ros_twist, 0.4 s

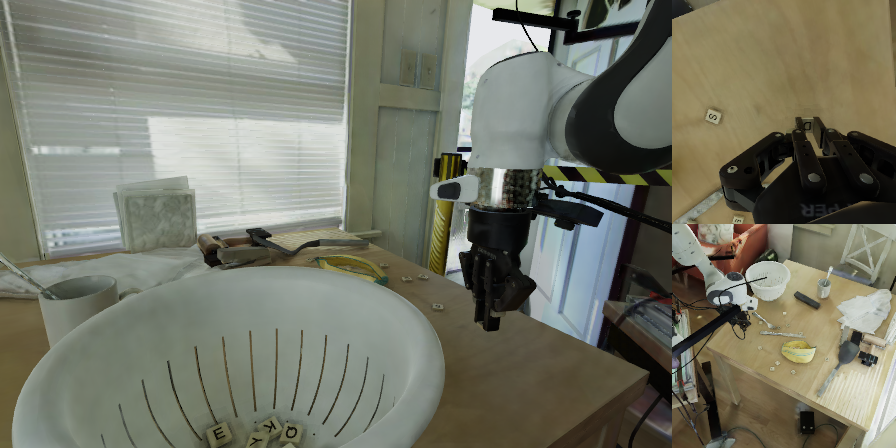R 382 -19 53, -2 -1 -100, -42 91 0, 17. Camera 498 451 291, 23 -95 -23, -97 -24 2

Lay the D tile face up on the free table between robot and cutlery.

twist: {linear: {x: -0.041, y: -0.023, z: -0.037}, angular: {x: -0.01, y: 0.00, z: -0.54}}
gripper: {position: 0.000}
